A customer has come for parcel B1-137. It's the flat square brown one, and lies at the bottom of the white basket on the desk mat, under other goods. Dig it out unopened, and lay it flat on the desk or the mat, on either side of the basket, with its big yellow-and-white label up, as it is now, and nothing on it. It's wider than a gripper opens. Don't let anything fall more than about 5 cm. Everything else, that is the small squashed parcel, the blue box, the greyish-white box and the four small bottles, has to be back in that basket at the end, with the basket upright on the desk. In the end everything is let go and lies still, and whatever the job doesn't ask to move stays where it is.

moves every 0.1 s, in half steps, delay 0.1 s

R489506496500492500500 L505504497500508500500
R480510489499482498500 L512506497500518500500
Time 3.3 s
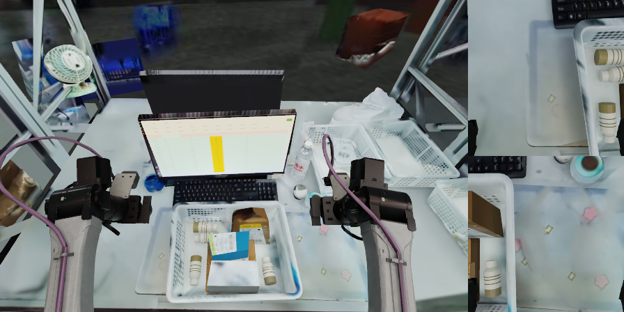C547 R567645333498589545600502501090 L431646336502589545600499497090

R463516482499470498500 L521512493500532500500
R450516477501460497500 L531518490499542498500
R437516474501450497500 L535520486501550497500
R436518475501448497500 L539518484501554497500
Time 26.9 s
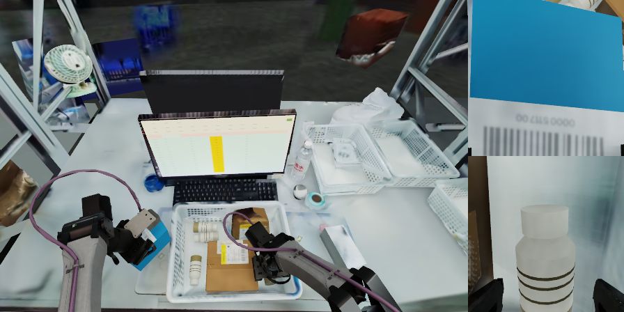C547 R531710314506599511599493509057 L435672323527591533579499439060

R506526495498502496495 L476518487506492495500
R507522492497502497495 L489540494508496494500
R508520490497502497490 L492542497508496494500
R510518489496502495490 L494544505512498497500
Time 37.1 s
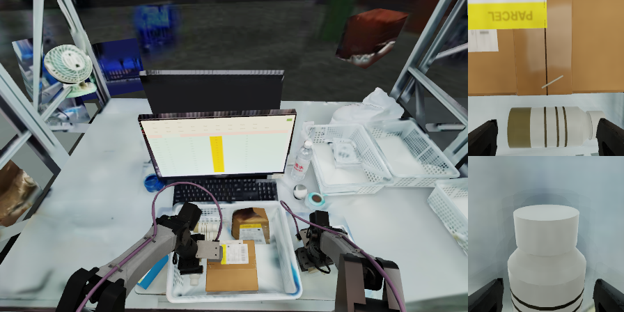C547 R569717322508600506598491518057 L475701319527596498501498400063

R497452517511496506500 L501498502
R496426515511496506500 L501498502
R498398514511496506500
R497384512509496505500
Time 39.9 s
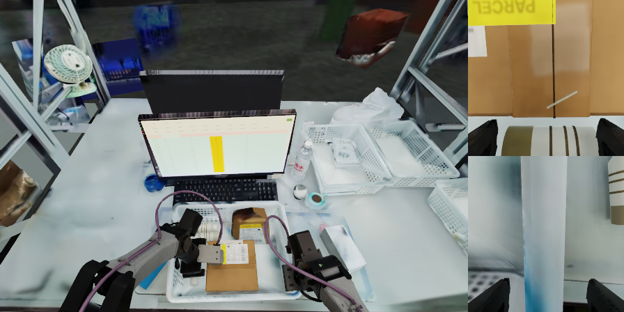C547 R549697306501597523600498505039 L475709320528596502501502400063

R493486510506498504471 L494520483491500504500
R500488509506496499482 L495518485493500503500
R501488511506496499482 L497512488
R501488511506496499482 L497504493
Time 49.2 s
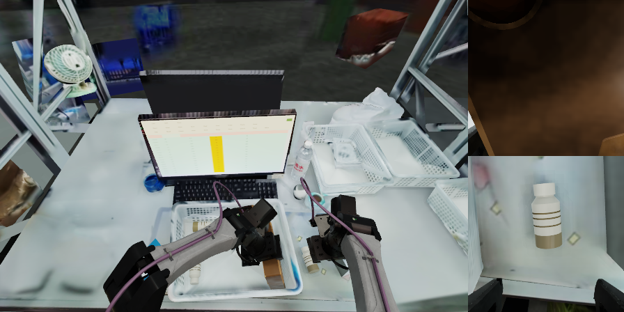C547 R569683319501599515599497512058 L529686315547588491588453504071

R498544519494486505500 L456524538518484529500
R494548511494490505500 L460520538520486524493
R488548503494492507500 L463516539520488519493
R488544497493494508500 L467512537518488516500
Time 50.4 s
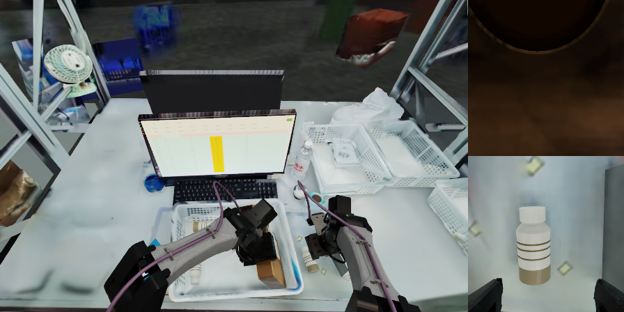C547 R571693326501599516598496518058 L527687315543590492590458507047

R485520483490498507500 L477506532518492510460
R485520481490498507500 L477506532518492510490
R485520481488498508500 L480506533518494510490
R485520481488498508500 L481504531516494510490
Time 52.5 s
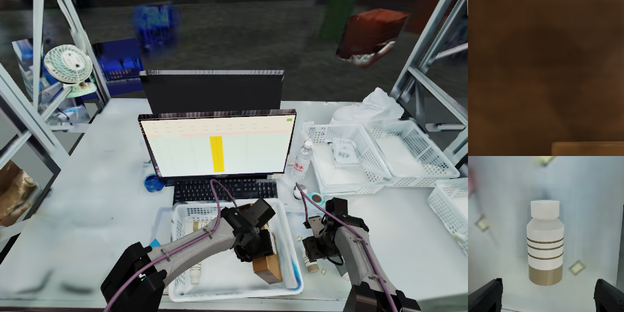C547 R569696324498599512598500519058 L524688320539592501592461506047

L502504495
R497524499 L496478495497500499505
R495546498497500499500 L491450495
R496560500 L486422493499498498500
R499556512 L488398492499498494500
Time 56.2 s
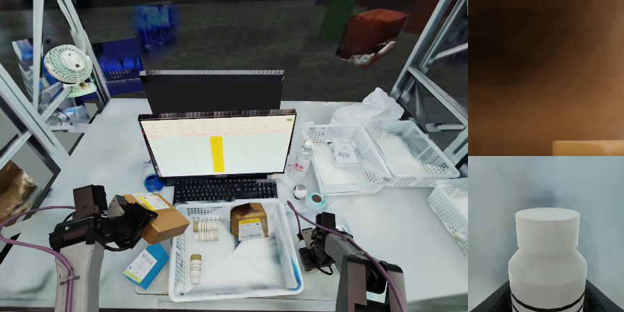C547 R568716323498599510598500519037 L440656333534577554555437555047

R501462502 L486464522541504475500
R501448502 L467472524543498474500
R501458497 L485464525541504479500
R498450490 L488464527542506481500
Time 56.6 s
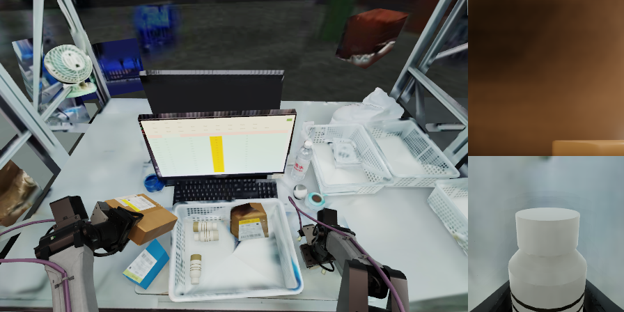C547 R569711325499599513598499519037 L430659333531572562545431557047

R497440484495500503500 L483470530544504480500
R498420486 L467480528545498479500
R497436488 L482474528543502483500
R496436482495498503500 L481470531545502484500
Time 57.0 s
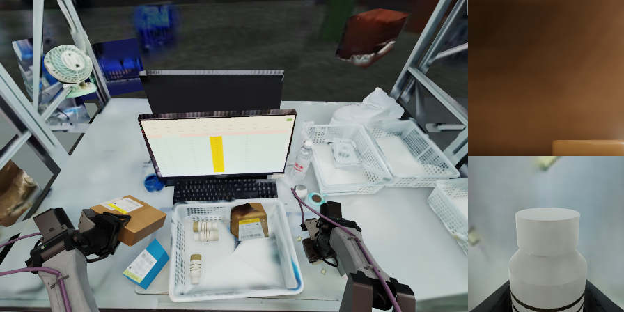C547 R569701326499599514598498519037 L420663334527567569535426558047

R495436476490496502500 L476466533548500485500
R495418480492492502500 L458474533549494482500
R497434484496494502500 L477468531543500484500
R493440479496486502500 L476464533544502486500
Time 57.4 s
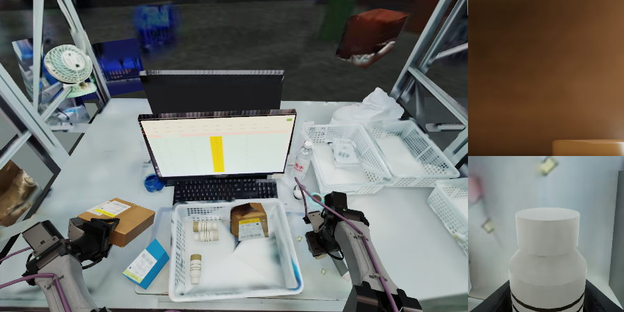C547 R569690327499599513598498520037 L410669335521561576524421556047

R489444472492482502500 L472462535547500487500
R487432475493476503500 L456472533549496486500
R489448481496480502500 L477466531543502489500
R478462477495474504500 L481470531545504493500
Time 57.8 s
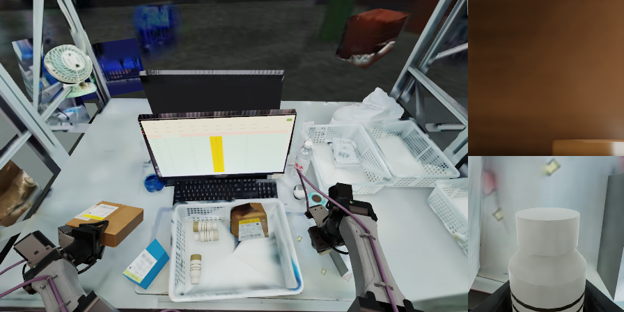C547 R569680326499599513596498527037 L400674336515555582513417554047

R469474470492468506500 L482474533546504494500
R466472474494466505500 L480482529544504495500
R459476477496462506500 L484498527541504494500
R453486473496460506500 L491502528541508499500
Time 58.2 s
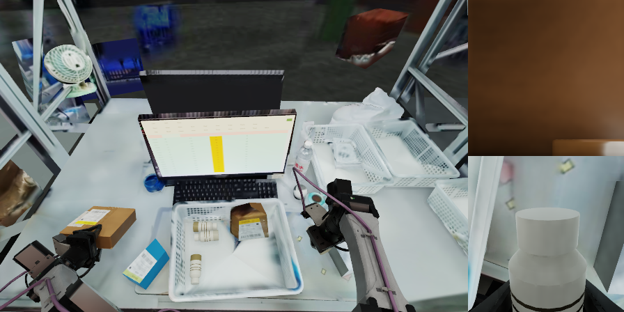C547 R565676324497599510592499540037 L393682336508550586503413550047

R454492473496462506500 L500498529541510503500
R454494473496462506500 L504500527540512506500
R453498473496460506500 L504502527541512508500
R455500474496464506500 L504496527539514508500
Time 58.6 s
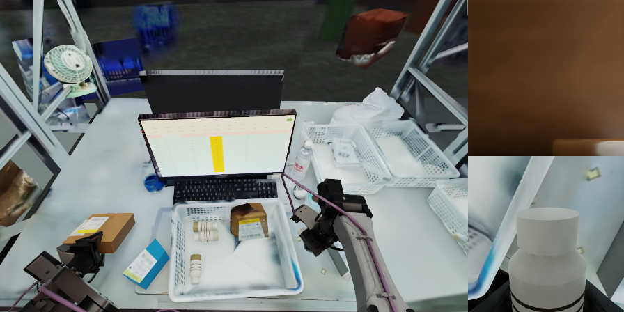C547 R559674322495600508583500556037 L390695337504547588495412547047

R451500470494460507500 L505498526537514509500
R445502466494454507500 L505502526535514510500
R439504462493448508500 L512508521531514506500
R437504459491446509500 L517512514524514500500
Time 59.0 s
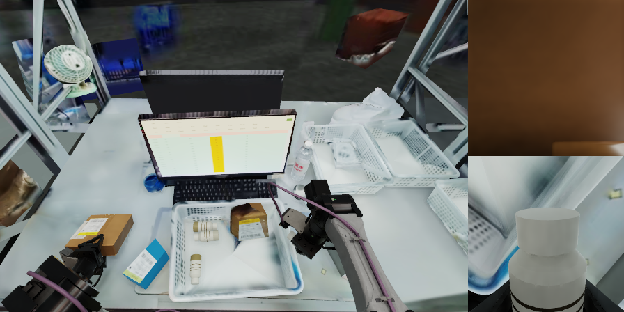C547 R551674320493600506569501573037 L386702339501539592499408539047

R439506458490448507500 L526510508516512497500
R439506458490448507500 L529512506512512497500
R439506458490448507500 L531512506507512497500
R441506457489448505500 L532512503505512496500
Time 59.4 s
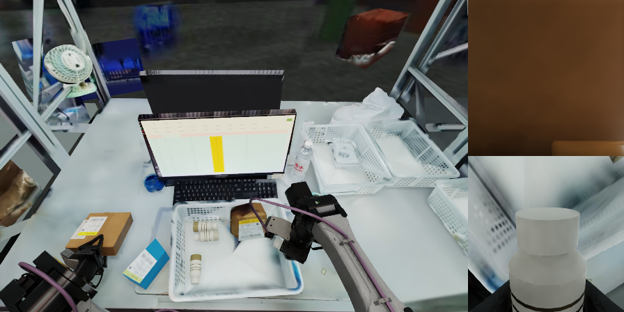C547 R541674317490600502546503589037 L385704340502531595500405531047

R441506459487448506500 L534510502502512495500
R442506460487448506500 L534508502502510495500
R447512465487452506500 L534508502502510495500
R448514469490454507500 L534508502500510496500
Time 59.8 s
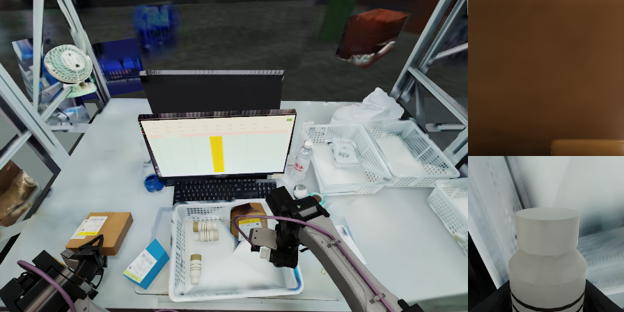C547 R532675312490599496520506598037 L385705340502530595501405530047

R460538474492464506500 L533508500500510496500
R468560479494472505500 L530508499499510494500
R483584486493482503500 L529508500499510494500
R489596490493490503500 L527508501499510494500
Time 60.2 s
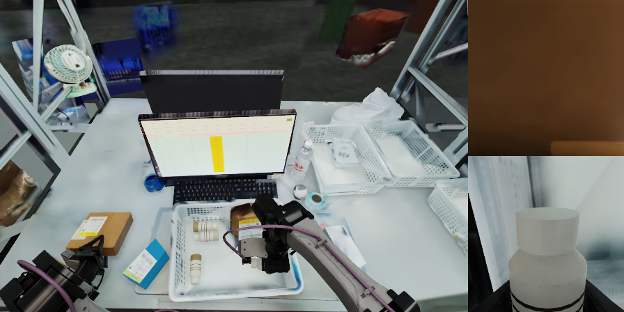C547 R526680309491599492502509600037 L385705340501530595501405530047

R490584498496494506500 L524508500499508494500
R489586501499496507500 L524508500499508494500
R488586503502496508500 L522506501499508494500
R489582501499496507500 L518504501499506494500
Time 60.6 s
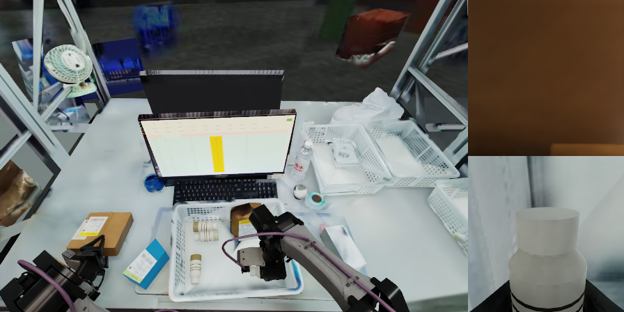C547 R526693308492599490500510599037 L386705340502530595502404530047

R491576500499496507500 L512504501499504494500
R489566501501498506500 L507502501
R492558497499498507500
R494550496498498505500
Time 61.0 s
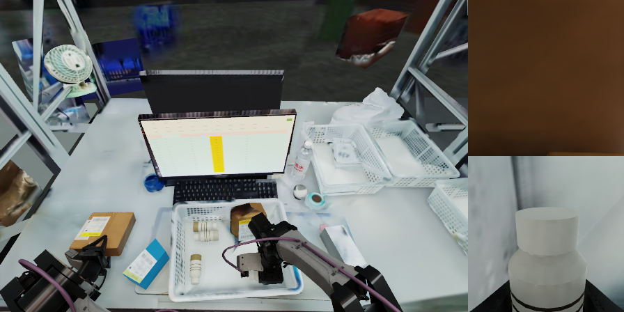C547 R526704308491599490500510600037 L388705340505530595501405530047

R493534494498498505500
R496530491498498505500
R497528488495498504500 L496498500
R500532485493498503500
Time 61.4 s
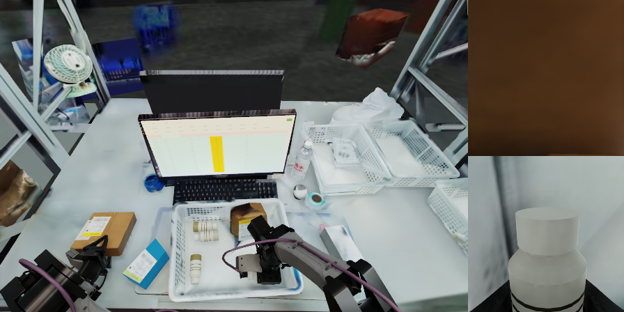C547 R525708310490599492499508600037 L388706340506530595501405530047

R500532485493498503500
R501530482493498503500
R501528482493498503500
R501526482493498503500
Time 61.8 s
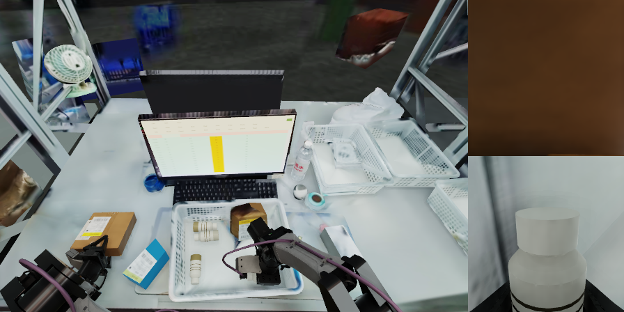C547 R525712310490599492499508600037 L389706340506530595501405530047

R502522481493498503500
R502516479492498502500
R502512479492498502500
R502512479492498502500
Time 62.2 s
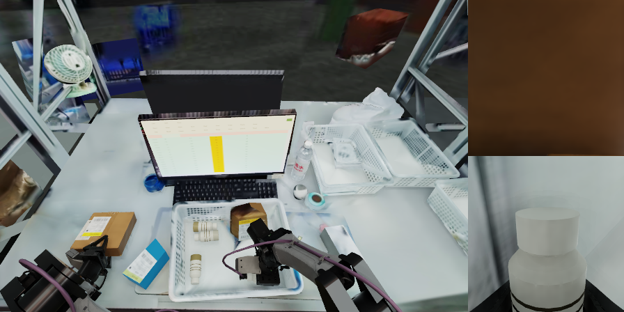C547 R525713310490599493499507600037 L389706340506530595501405530047

R502512479492498502500
R502512479492498502500
R502510481492498502500
R500506487
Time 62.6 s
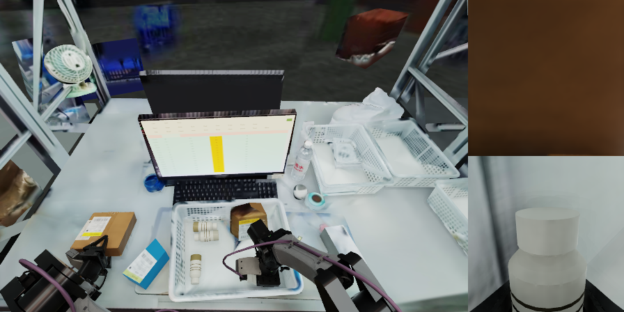C547 R525714309490599491499509600037 L389706340506530595500405530047

R501502493
hold
hold
hold
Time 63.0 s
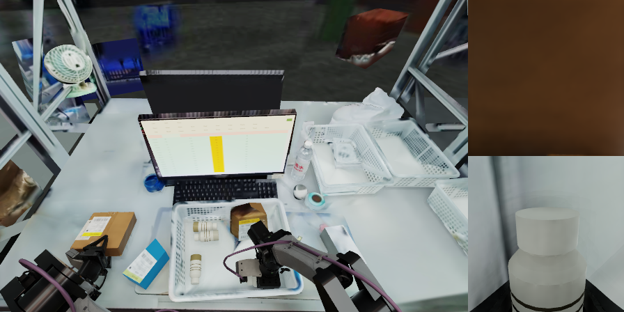C547 R525715308489599489498511599037 L389706340506530595500405530047

hold
hold
R500498500500502500514 L497500499496500502540
R500498500500500500513 L495500498494500501540
R500498500500500500508 L489492496493500508528
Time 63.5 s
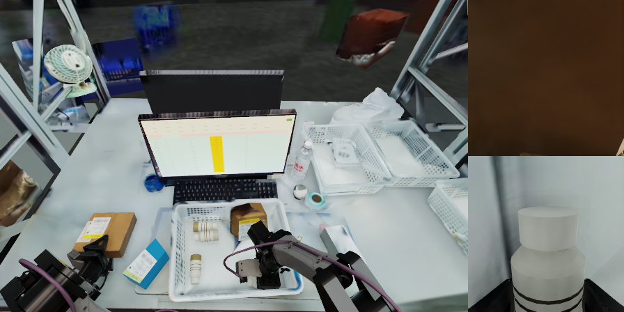C547 R525715308489599489498511599045 L389708339507533594495406533073

L483482497493502514506
R501470502 L482486489490500516500
R500444504 L484488483490500516500
R499416507 L484486474491500515500
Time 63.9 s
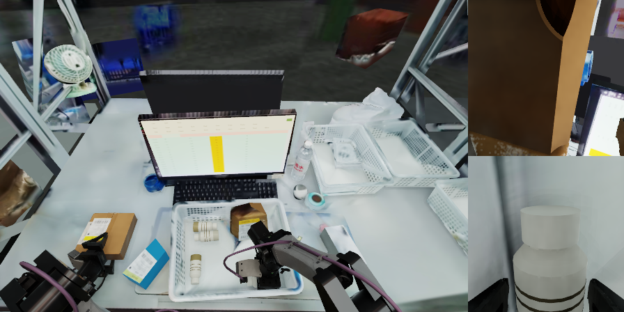C547 R525714307489599488498512599050 L390708339509538592495408538089

R497400508 L482486466496498515500
R501400502 L483486464498498514500
R509402496497502497500 L484484461500500515500
R513404494496502495500 L488484455501500517500
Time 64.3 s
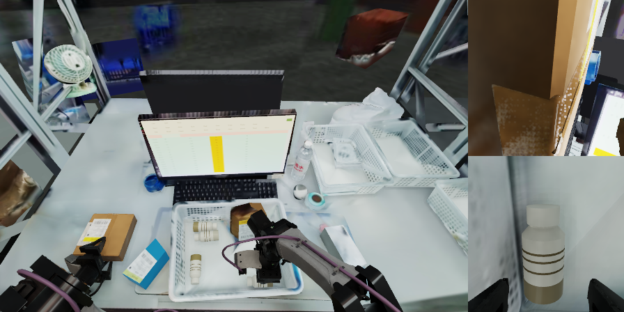C547 R523700310488599491498509600050 L389708334509542590494410542089

R515406493497504497500 L490484454503502516500
R527412496499510498540 L492478449505502515500
R542418496499518498540 L495472445505504515500
R563442498502530499521 L496452449506506517500
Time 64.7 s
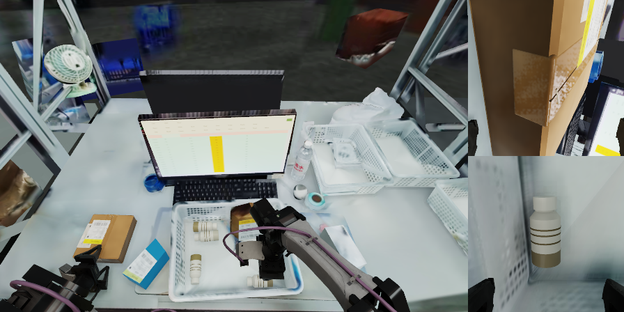C547 R525686311487599491501509600078 L388708326507543590493410544089

R573462502503538501500 L496432458507508519500
R580478503505544502500 L496408473510512522500
R582490502506546504500 L500398480511514524500
R582498502506546504500 L509410487510520526500
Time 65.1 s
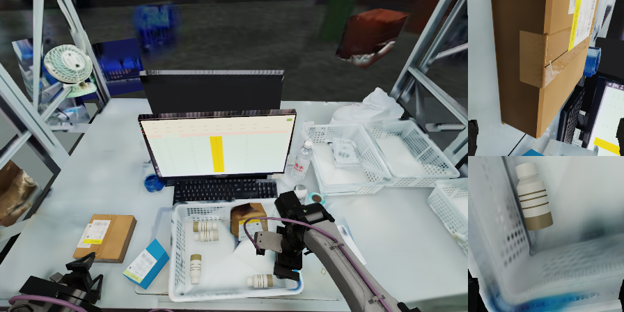C547 R537680313485599498524506597089 L388701319507545589494411546089

R579498505509546505500 L517424490507526530500
R577498509509544505500 L523442494505534535500
R577498513511542506500 L526452495506538541500
R576496518513542505500 L526458495506542548500
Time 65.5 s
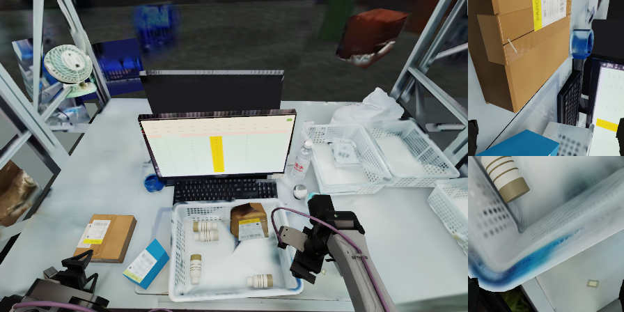C547 R552680313483598504550505586089 L391693317514546588507411546089

R577496520515542504500 L527464496505544550500
R578496521515542504500 L527468496502546552500
R579496523515542504500 L524472495502548552500
R580498525514542502500 L527474496500548553500
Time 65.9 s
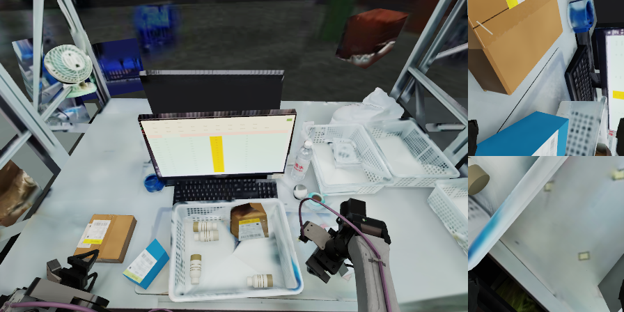C547 R565680314483598513572503570089 L395689316524549584529414542089

R581498527514544502500 L525476497502548552500
R584496530516544501500 L527476496502548552500
R588492532518546501500 L524474495502548552500
R593492534518544501500 L520472495503546554500
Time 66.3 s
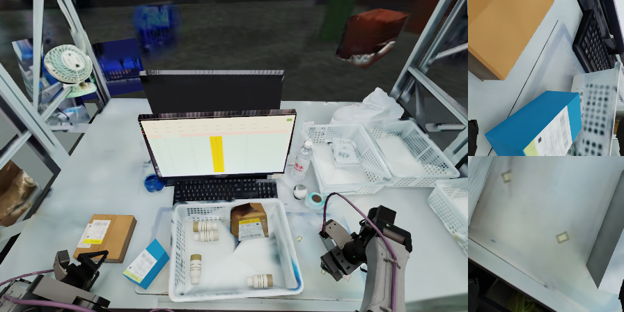C547 R578681315485597520587503550089 L401687315533555576551421535089

R597492535517542499500 L520472495502546552500
R574490532514528498500 L512478497504534542500
R573494530514520496500 L512480497504536542500
R579498528514516496500 L512484497503538545500
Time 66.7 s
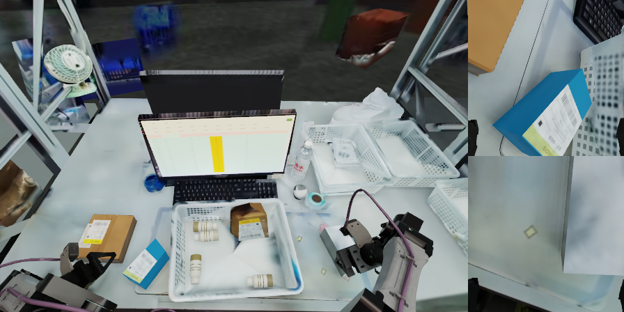C547 R590683316487596526595504531089 L405686314538562568569431524089

R575502525511512495500 L515486500503542549500
R568502524510506493500 L515486500504544551500
R543494522509500491500 L514490498504546551500
R527488521509496491500 L514494498503546549500
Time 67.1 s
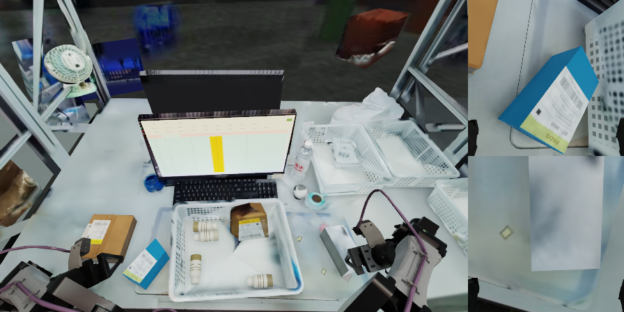C547 R599685317488595528597505524089 L409685313541570559582444510089

R519486518507498492500 L513498499503546549500
R519486518507498492500 L513498499505546548500
R518486516507500492500 L514500496504544547500
R518486516507500492500 L515502495504544547500
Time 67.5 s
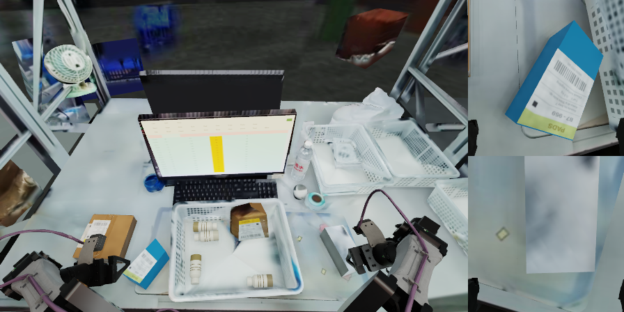C547 R600685318488595529597504525089 L414686313539578548591460491089

R513490514506500495500 L515506495502544547500
R509494509 L514506498504546547500
R504498505 L507504501503542545500
L502504504506538541500
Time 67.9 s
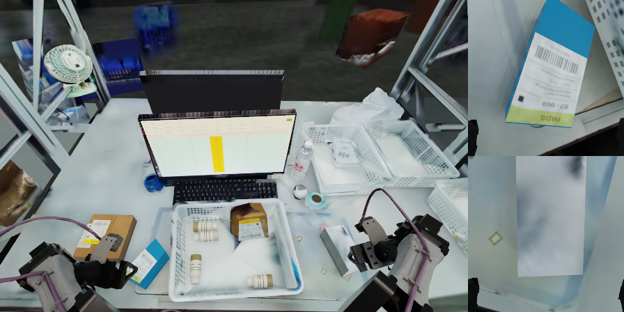C547 R601684319491594532597501525089 L419687311536586537592474471089

L498502505507532539500
L498502505508530536500
L497500508507528534500
L493500510509524529500
